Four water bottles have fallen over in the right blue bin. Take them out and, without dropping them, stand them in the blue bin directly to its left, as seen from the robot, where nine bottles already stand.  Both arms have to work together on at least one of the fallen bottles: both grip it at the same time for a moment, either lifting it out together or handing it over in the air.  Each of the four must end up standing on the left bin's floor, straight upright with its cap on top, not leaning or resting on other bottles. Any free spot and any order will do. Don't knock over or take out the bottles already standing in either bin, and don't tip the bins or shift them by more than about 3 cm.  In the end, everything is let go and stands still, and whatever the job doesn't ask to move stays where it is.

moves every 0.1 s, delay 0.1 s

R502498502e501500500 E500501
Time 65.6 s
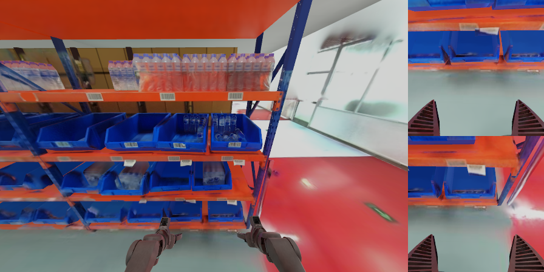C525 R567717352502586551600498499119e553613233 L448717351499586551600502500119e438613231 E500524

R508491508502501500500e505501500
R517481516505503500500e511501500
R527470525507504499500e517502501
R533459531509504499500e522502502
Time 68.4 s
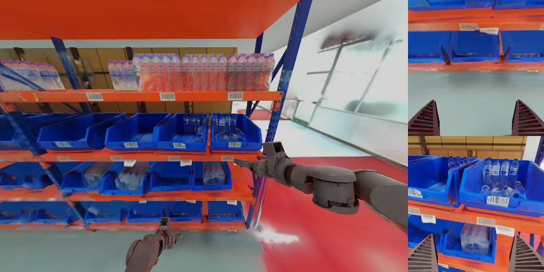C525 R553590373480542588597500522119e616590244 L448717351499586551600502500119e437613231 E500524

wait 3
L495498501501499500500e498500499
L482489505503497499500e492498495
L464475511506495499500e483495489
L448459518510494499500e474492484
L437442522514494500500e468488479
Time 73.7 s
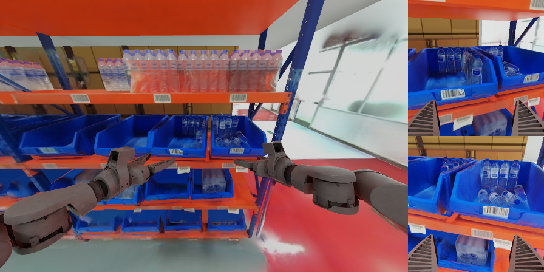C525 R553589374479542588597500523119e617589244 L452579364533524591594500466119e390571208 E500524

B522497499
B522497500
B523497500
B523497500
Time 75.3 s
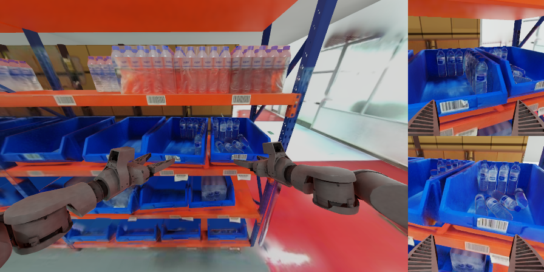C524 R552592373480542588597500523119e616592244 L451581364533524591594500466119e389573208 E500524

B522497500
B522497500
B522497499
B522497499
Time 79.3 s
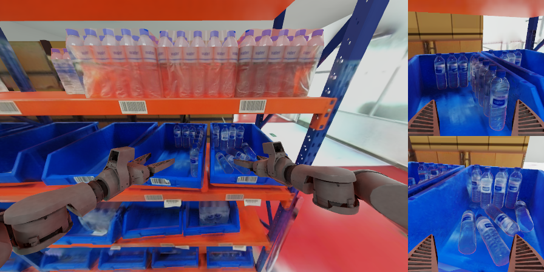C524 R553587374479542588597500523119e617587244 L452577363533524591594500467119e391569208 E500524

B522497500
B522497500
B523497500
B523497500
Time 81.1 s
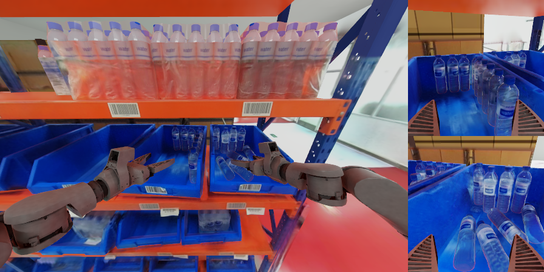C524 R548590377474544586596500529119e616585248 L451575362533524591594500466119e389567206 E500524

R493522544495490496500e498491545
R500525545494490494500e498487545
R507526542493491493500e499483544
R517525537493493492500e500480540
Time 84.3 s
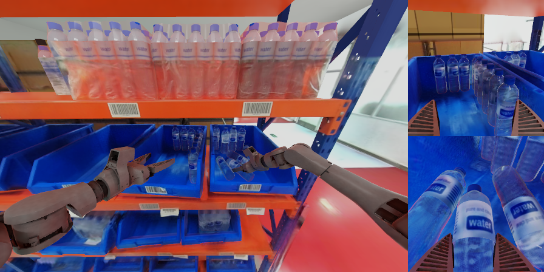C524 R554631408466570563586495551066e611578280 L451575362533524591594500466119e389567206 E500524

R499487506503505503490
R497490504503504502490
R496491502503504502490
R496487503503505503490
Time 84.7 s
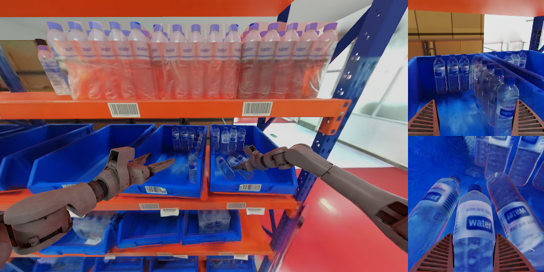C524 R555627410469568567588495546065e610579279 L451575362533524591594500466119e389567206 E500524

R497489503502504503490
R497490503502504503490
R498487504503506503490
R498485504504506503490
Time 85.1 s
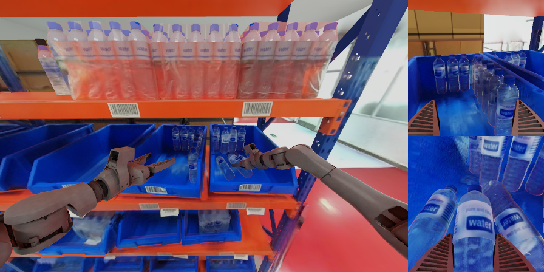C524 R555623411472564571592496540065e609581278 L451575362533524591594500466119e389567206 E500524

R496487503504506503490e497506496
R497489503503505503490
R497492503502503502490
R498496502
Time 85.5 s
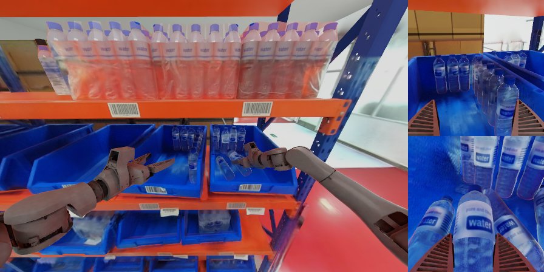C524 R554619412475560576594497533065e607583277 L451575362533524591594500466119e389567206 E500524

R498496501
R499496501
R500496501
R500498501
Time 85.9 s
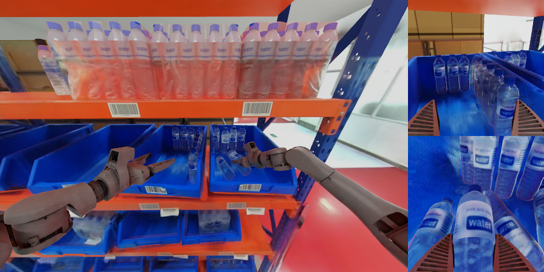C524 R554618413475560576595498532065e607584277 L451575362533524591594500466119e389567206 E500524

hold
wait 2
R499498500e501500499
R498494500503499502490e503502493
R496487499507498503490e506504484
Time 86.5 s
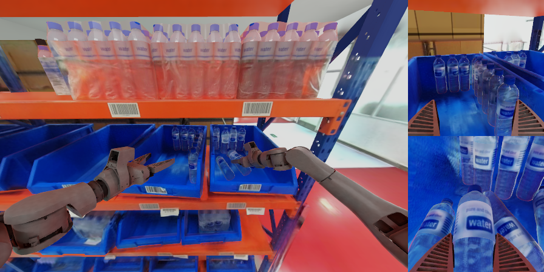C524 R553617413475559577595498532065e607584276 L451575362533524591594500466119e389567206 E500524

R495482496510498504490e509506475
R490477490512496505490e511506468
R485469484515494505490e513505462
R477462475517491505490e514502458
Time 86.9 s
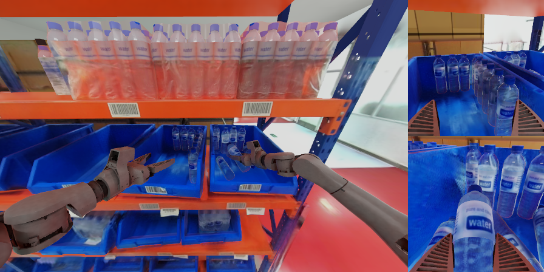C524 R551606412468544584593499536065e611585266 L451575362533524591594500466119e389567206 E500524

R468456464518487504490e515499455
R459451453519484503490e515495455
R449449440519482501490e515491456
R440450428519479500490e515487458
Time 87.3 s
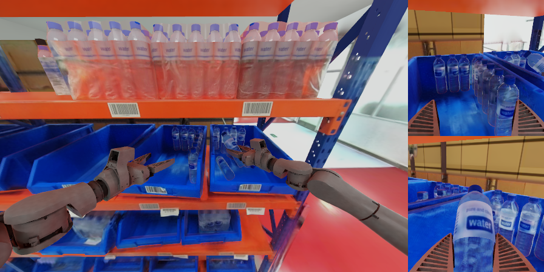C524 R537588401451517585586491551065e616588254 L450579365532524591594500467119e389571209 E500524

R434452417518477500490e514484462
R434458410516476500490e512483466
R437463407515477500490e511482471
R445471411513479500490e509483476
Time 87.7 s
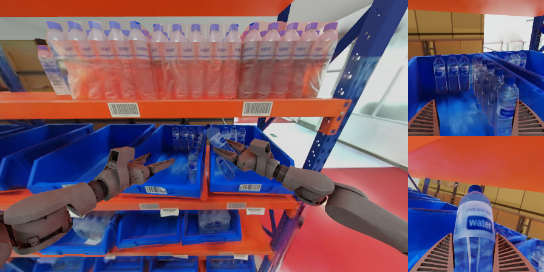C524 R512566369427496568567475570065e621583240 L450579365532524591594500467119e389571209 E500524

R454478421510481499490e507485482
R467485439507485499490e505489488
R480492461504491500490e503493493
R492499483501496500490e502496496
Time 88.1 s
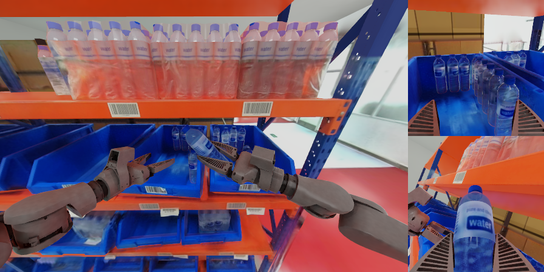C524 R497556342413488549549464579064e624578234 L450579365532524591594500467119e389571209 E500524

R498502495
hold
hold
hold
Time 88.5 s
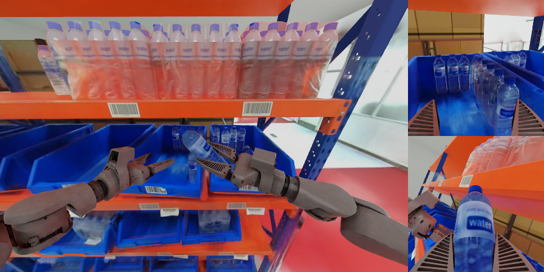C524 R495556339412488547548464580064e624577233 L450579365532524591594500467119e389571209 E500524

L505501497499502499500e499497499
L517502488498506495500e498490494
L532501476496511490500e497481486
L542497464494515485500e497473481
L545490455494518481500e496465480
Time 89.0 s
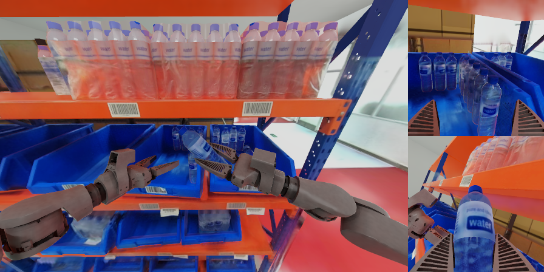C524 R495556339412488547548464580064e624577233 L459579358545524586590490457119e388566206 E500524

L543479451494519478500e496459480
L535469451495517477500e496456483
L526461456497515478500e496456487
L516459462498512480500e496458492
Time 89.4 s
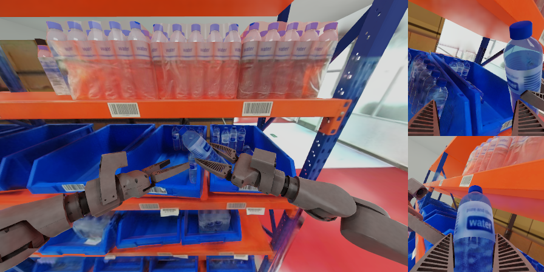C524 R495556339412488547547464580064e624577233 L476567339570510570568462437119e387551199 E500524

L507461470499510483500e497463495
L502469479500507486500e498471498
L499481489500503492500e499482500
L499493496500501497500e500491499
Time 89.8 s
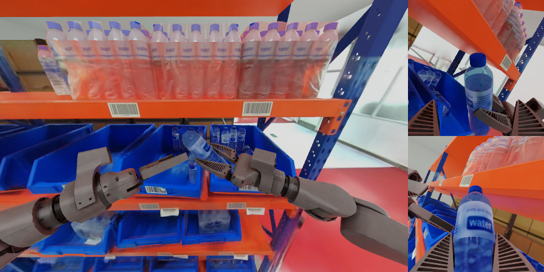C524 R495556339412488547547464580064e624577233 L479552328579494561550450429119e386539197 E500524

L499498499
hold
hold
hold
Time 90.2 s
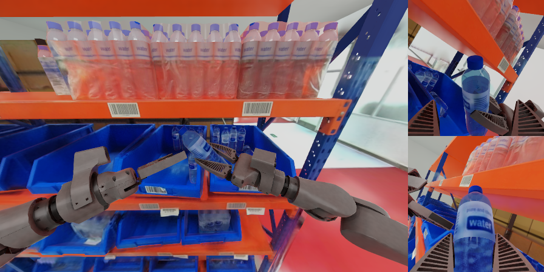C524 R495556339412488547547464580064e624577233 L479551328580492560549449429119e385537197 E500524

R496497498 L503494503499500499486
R493493496 L505490506499500499486
R491492495 L508490506499500500494
R491491496e497506502 L509490505
R491491496e496507503 L510490505
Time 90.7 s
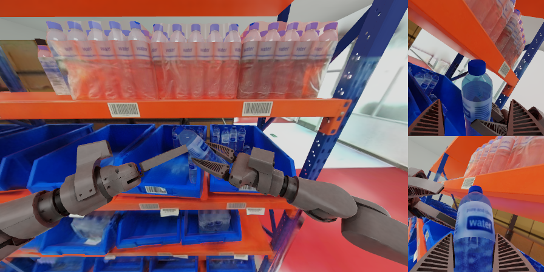C524 R493554337412488546547464581064e624577234 L480548330579492561549448430104e384536199 E500524

R492490496 L509490505
R491490496 L509490505499502500500
R490490495 L510490505
R489490495 L509491506
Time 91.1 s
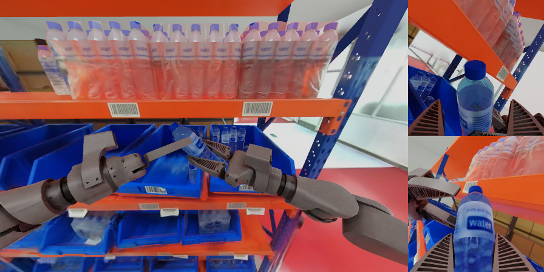C524 R489551335412488546547464581064e624578236 L483543333579492560548447430104e382535203 E500524

R489490495e498505508 L509491506
R492492496e497506506 L507493504499501501500
R497493499 L504496502499501501460
R500497501 L502501500499501501460
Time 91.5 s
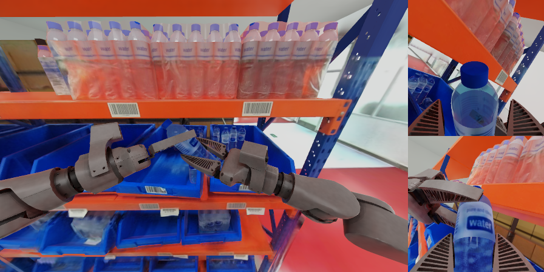C524 R485548333412488546547464581064e624579238 L486539335580493560548447430095e381535207 E500524

L501502499499500500460
L502501498500500500460
L502500498500501500460
R501500502 L503500498500501500460
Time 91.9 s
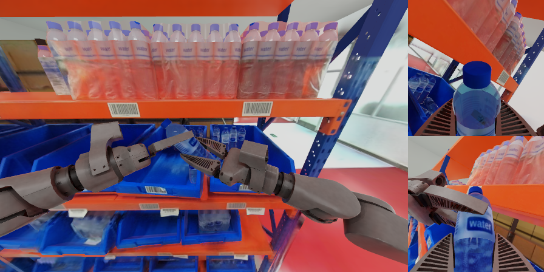C524 R485547332412488546547464581064e623579238 L485539336579493560548446431064e381534207 E500524

L502501498500501500460
L502501498
L502501498
L502500498
L502500498
L502500498
L502500498
L502501498
L502501498
L502500498
L502500498
L502500498
L502500498
L502501498
R500500501500501500540 L502501498
R500500501500501500540 L502500498
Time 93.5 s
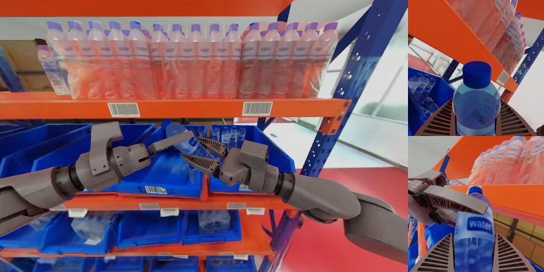C524 R485547333412488546547464581065e623579238 L486540336580493560548446430064e380534207 E500524

R501500501501500500538 L502500498
R500502500500500499511
hold
hold
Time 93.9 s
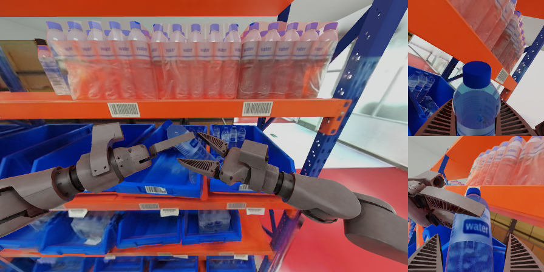C524 R486547333412488547548464580104e623579238 L486540335580494559547446430063e380534208 E500524

hold
hold
R501500501
R501499501
hold
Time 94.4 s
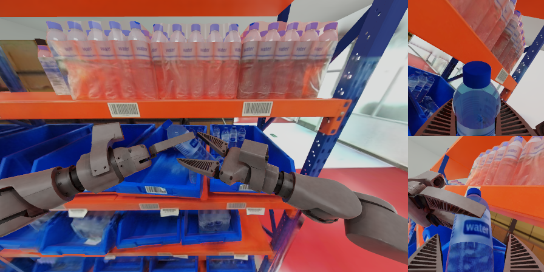C524 R486547333412488547548464580104e623579238 L486540335580493559547446430063e380534208 E500524

hold
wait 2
L497501502500499501490e501501498
L491505506501497502490e501506497
L482511513503495504490e502513495
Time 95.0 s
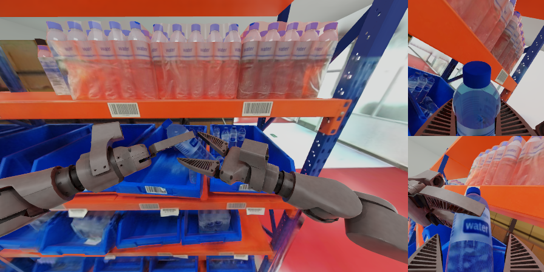C524 R486546333412488547548464580104e623579239 L486540336580493560548447430063e381535207 E500524

L472517520504493507490e503521495
L463520527505491508490e505528495
L455523533505489509490e506535496
L448526538505487509490e508542498
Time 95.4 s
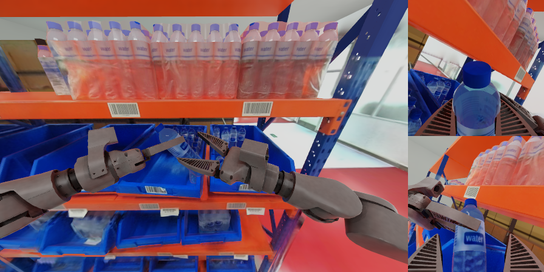C524 R486546333412488547548464580104e623579239 L474547344574497567560456432063e382544206 E500524

L444529542505485509490e510548502
L442533546504485509490e512552508
L442535549503485508490e513555516
L445537553501485507490e515556523
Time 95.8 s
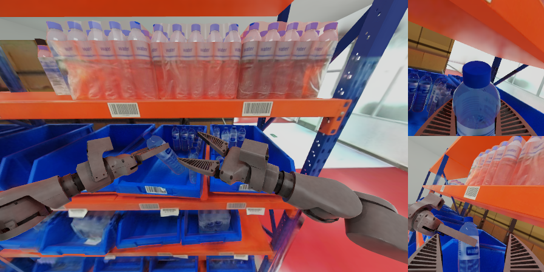C524 R486546333412488547548464580104e623579239 L453562360560502580577469443063e386562208 E500524

L452538555500485506490e517556531
L461537557499487506490e519553539
L472535559499489505490e521549547
L483531561499490505490e522543553
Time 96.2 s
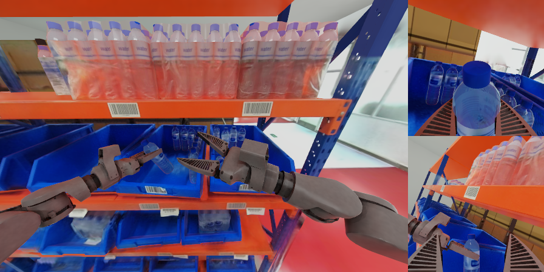C524 R486546333412488547548464580104e623579239 L437580382544509589588477459063e392583221 E500524

L495526560498492505490e523536557
L505519558498494505490e523529559
L512511556498495505490e523521559
L516505552498496505490e522514557
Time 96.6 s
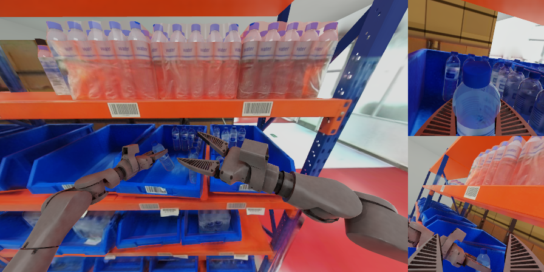C524 R486546333412488547548464580104e623579239 L436593404534516593594484469063e401596242 E500524

L518499546499498505490e520508552
L518495539499498505490e518504546
L517493531499499504490e515501538
L513493523499499503490e511499528
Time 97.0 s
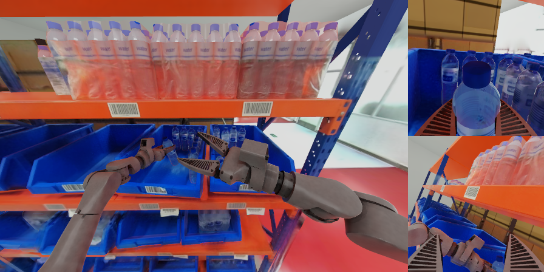C524 R486547333412488547548464580104e623579239 L444595421530521593595491471063e408600260 E500524

L506495514e507499517
L502498506e503500507
hold
L499502500
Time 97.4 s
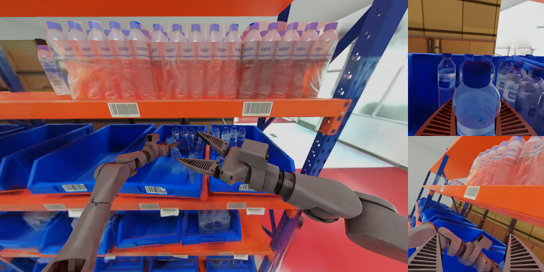C524 R486547333412488547548464580104e623579239 L446592426529521593596493472063e411600267 E500524

L499503500
L499503500
hold
hold
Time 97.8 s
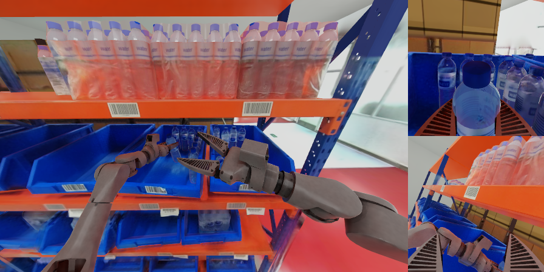C524 R486547333412488547548464580104e623579239 L446593426529522593596493472063e411600267 E500524

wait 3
R506502510499502501500e498503500
R521508539496509502500e495509503
R543518577490519504500e490517509
R566529607486527505500e484524517
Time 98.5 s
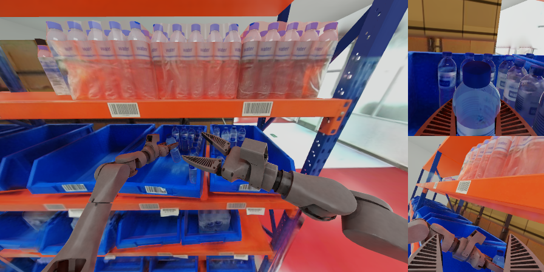C524 R491550343417489554555469578104e622581240 L446593426529522593596493472063e411600267 E500524

R581542620482531506500e479529525
R588556619479533506500e474531535
R582567607477531505500e469529544
R566576589475527503500e465525551
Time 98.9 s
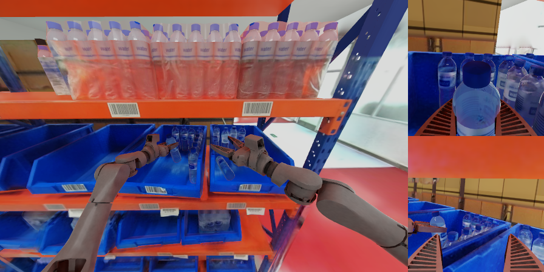C524 R522572388447506585585493553104e613591249 L446593426529522593596493472063e411600267 E500524

R543577569474521501500e463518557
R519570549476515498500e462510560
R500558533478509495500e463503558
R488544521482504493500e466497554
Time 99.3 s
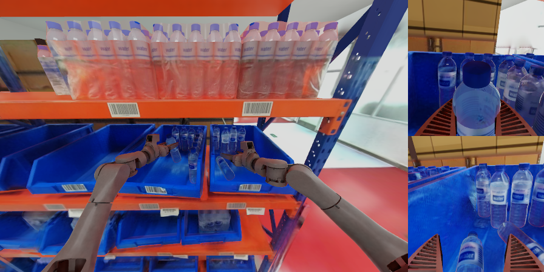C524 R536607411472540587596507528104e600598269 L446593426529522593596493472063e411600267 E500524

R483528514486501492500e471492546
R484516508490499493500e477491535
R490504506495499495500e486493522
R495499504e494497509
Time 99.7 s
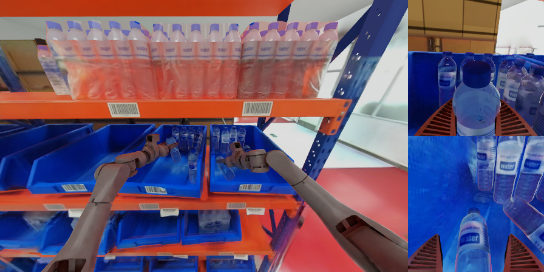C524 R531620415478558578597503525104e590596285 L446593426529522593596493472063e411600267 E500524

R498497502
R500498501
hold
R500499501
R500499501
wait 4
R500501501501500500489 L500500505499500501490
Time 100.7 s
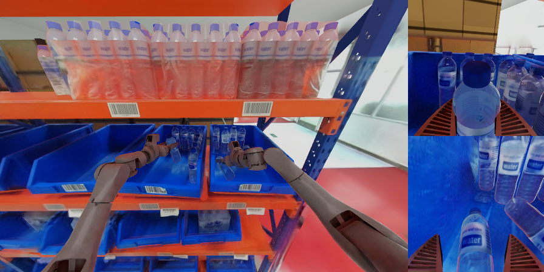C524 R530620416478559578597502526104e588596287 L446593426529522593596493472063e411599268 E500524

R500503502500500500489 L500501511498500502490
R499505502500500501495 L499501515498499502490
R499506501 L498500516498499502490
R499505502 L499500516498500502490
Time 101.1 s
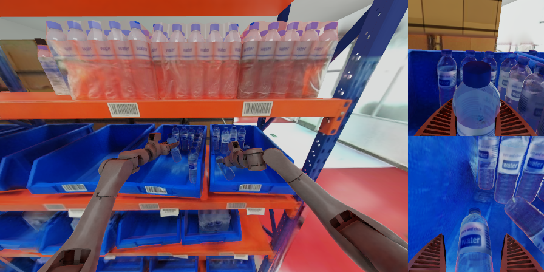C524 R530621417478559578597502526092e588596287 L446595430528525593596494473063e411598272 E500524

R500507501 L498500516498500502490
R500507501 L498500515498499502490
R500504500 L499499509
R500505500 L498498510498500501490
